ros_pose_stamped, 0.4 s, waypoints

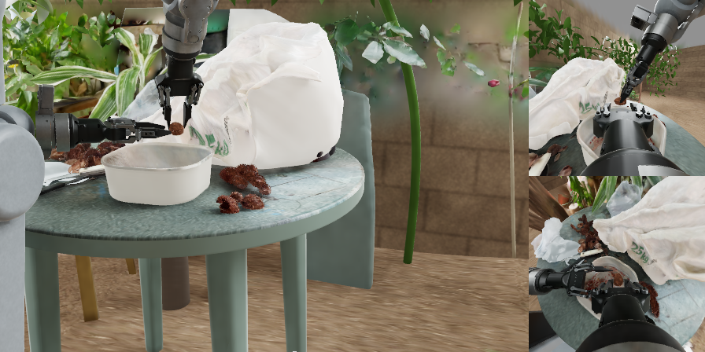R 393 -196 141, 37 29 -88, 62 -78 0, 30. L 380 -172 131, 63 -78 -6, -78 -63 1, 58. Camera -605 -702 359, 91 29 -29, 30 -95 0
right_pose: {position: {x: 0.3927, y: -0.1958, z: 0.1412}, orientation: {x: -0.916, y: -0.322, z: -0.227, w: 0.079}}
right_gripper: {position: 0.0296}
left_pose: {position: {x: 0.3796, y: -0.1719, z: 0.1309}, orientation: {x: 0.658, y: -0.310, z: 0.619, w: 0.298}}
left_gripper: {position: 0.0580}

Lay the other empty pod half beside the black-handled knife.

right_pose: {position: {x: 0.3928, y: -0.1958, z: 0.1411}, orientation: {x: -0.916, y: -0.322, z: -0.228, w: 0.078}}
right_gripper: {position: 0.0000}
left_pose: {position: {x: 0.3971, y: -0.1921, z: 0.1292}, orientation: {x: 0.658, y: -0.309, z: 0.619, w: 0.297}}
left_gripper: {position: 0.0583}
